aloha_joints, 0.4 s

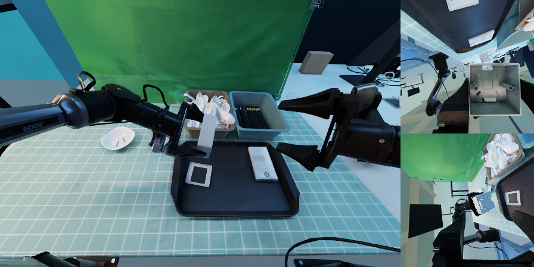R joints -6 49 -43 72 62 3, 221 -136 323, 54 78 -31, -13 -28 -95, 99. L joints -17 91 -64 -70 66 -54, 276 22 229, -1 -88 -47, 94 -17 30, 88. Camera 16 32 521, 68 -1 -73, 1 -100 2
[-0.295, 1.588, -1.110, -1.213, 1.157, -0.949, 0.88, -0.111, 0.859, -0.746, 1.261, 1.086, 0.054, 1.00]

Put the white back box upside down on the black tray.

[-0.372, 1.578, -1.100, -1.440, 1.155, -1.174, 0.81, -0.111, 0.859, -0.746, 1.261, 1.086, 0.054, 1.00]
